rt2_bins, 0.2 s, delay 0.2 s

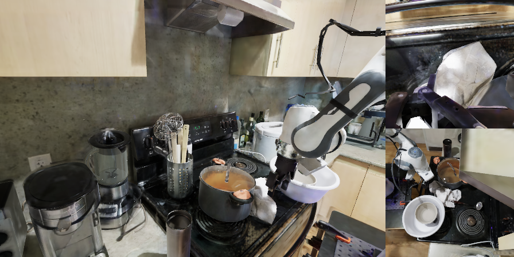R 367 -11 124, 6 4 -100, 23 97 6, 84. Camera 206 675 574, 63 -71 -31, -74 -67 3

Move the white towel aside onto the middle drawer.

0 129 128 109 128 128 130 0
